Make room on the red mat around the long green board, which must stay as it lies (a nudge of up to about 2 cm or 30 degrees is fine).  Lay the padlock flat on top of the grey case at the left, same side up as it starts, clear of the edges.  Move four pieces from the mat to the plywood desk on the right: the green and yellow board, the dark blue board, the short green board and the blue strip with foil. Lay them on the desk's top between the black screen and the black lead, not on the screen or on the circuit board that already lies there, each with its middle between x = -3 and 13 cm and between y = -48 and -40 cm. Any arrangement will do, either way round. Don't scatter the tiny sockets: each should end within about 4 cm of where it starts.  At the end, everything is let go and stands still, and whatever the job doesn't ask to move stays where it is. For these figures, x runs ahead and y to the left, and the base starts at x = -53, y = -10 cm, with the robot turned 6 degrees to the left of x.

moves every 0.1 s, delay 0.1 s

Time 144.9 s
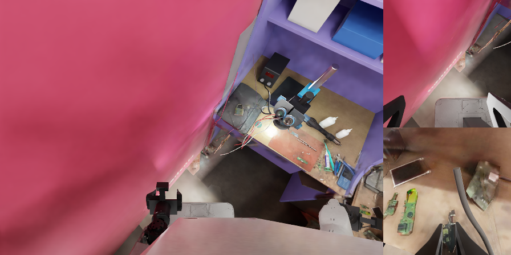C567 R694744233581554477468507405014e580646198 L473709267501576565600500498089e449617138 E500566

Re497501504
hold
R499501502
R499501502
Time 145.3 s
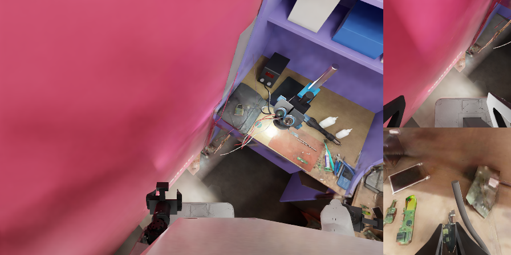C567 R696743232581553476467508406014e581646199 L473709267501576565600500498089e449617138 E500566

R499501502
R498501502
R498501502
R499501502
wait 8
R500500500500500500514
R500500500500500500506
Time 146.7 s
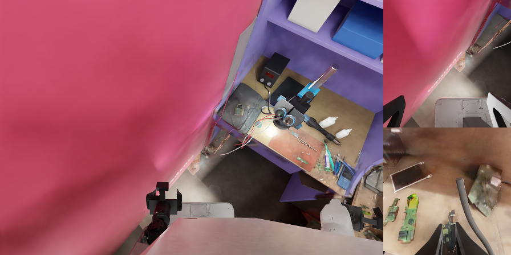C567 R696743233581553476467508406017e581646200 L473709267501576565600500498089e449617138 E500566

hold
hold
hold
hold
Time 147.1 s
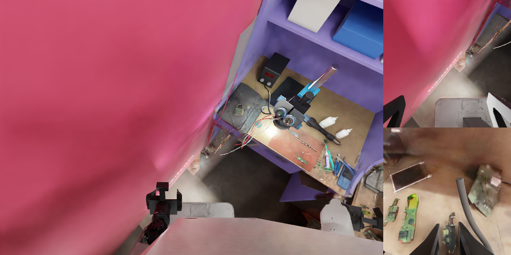C567 R696743233581553476467508406020e580646199 L473709267501576565600500498089e449617138 E500566

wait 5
R500495500
R499490500
R492484508501496500500
R484483516502493500500
R476490517502489501500
